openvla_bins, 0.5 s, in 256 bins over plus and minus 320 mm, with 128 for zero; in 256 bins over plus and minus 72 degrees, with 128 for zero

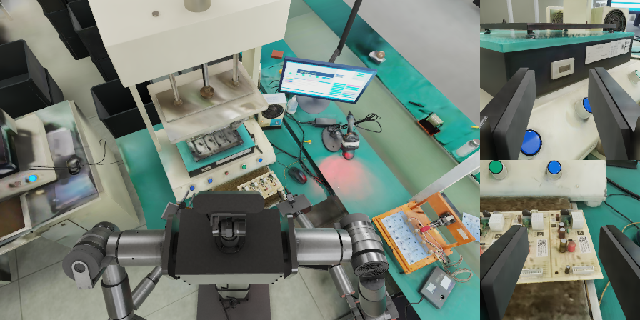R 214 159 1416, -35 -58 74, 92 -34 18, 36. L -240 167 1369, 35 -85 39, 94 31 -16, 26. Camera 1401, 1 -48 -88

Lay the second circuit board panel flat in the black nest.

110 120 152 126 125 123 114 128 128 128 128 128 128 82
